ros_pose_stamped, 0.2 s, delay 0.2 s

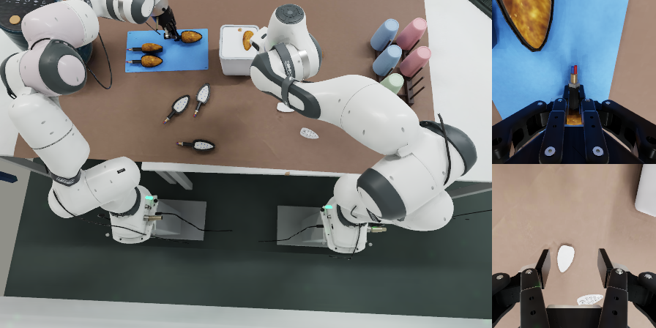R 393 -89 158, -1 7 -100, 100 7 0, 54. L 656 283 28, -1 -20 -98, 100 8 -3, 15. Camera -142 -28 1145, 24 1 -97, 4 -100 0
right_pose: {position: {x: 0.3935, y: -0.0887, z: 0.1579}, orientation: {x: -0.680, y: -0.733, z: -0.024, w: 0.028}}
right_gripper: {position: 0.0541}
left_pose: {position: {x: 0.6559, y: 0.2829, z: 0.0281}, orientation: {x: 0.675, y: 0.731, z: -0.076, w: 0.063}}
left_gripper: {position: 0.0151}

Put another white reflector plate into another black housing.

right_pose: {position: {x: 0.3935, y: -0.0888, z: 0.1579}, orientation: {x: -0.680, y: -0.733, z: -0.024, w: 0.028}}
right_gripper: {position: 0.0545}
left_pose: {position: {x: 0.6728, y: 0.2889, z: 0.0188}, orientation: {x: 0.672, y: 0.733, z: -0.068, w: 0.074}}
left_gripper: {position: 0.0001}
